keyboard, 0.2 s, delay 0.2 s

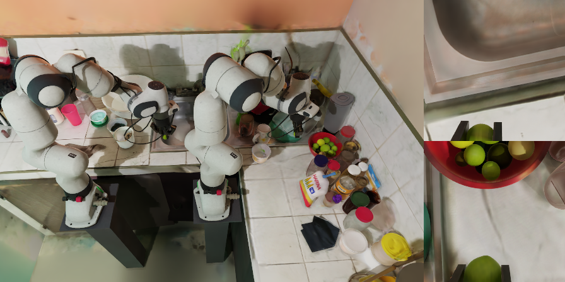R 435 1004 847, 19 98 -7, 1 -7 -100, 31. L -249 1064 879, -1 100 2, 99 2 -17, 23. Camera 1189, 0 78 62, 100 0 0

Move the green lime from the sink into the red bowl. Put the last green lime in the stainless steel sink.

R> d23 f1 s2 i1 e1 l1 x31 L> d21 f9 s5 q3 x23
